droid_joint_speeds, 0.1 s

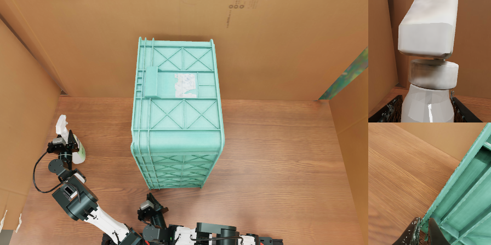R joints 86 119 54 43 60 -2, 183 191 105, 90 39 -19, 43 -83 35, 3. L joints 48 126 66 70 39 -5, 443 594 193, 98 17 13, 17 -99 -1, 43. Camera 19 12 1178, 44 3 -90, 3 -100 -2

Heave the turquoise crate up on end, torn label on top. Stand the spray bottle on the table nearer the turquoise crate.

[0.00, 0.00, 0.00, 0.00, 0.00, 0.00, 0.98, -0.01, 0.16, -0.04, 0.24, -0.03, 0.01, 1.00]
